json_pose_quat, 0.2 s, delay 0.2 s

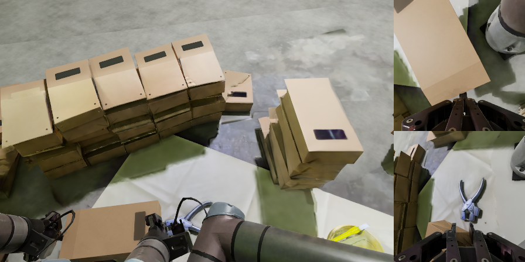R 157 11 139, 49 -13 -86, -87 -15 -48, 30. L 207 300 113, 17 -15 -97, -82 53 -23, 1. Camera -46 -39 871, 57 -12 -81, -20 -98 0
{"right": {"position": [0.157, 0.011, 0.139], "rotation": [0.121, -0.722, 0.639, -0.236], "gripper": 0.030}, "left": {"position": [0.207, 0.300, 0.113], "rotation": [0.041, -0.471, 0.875, -0.107], "gripper": 0.001}}

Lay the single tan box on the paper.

{"right": {"position": [0.186, 0.015, 0.138], "rotation": [0.134, -0.768, 0.591, -0.207]}, "left": {"position": [0.197, 0.307, 0.119], "rotation": [0.040, -0.533, 0.840, -0.091], "gripper": 0.000}}
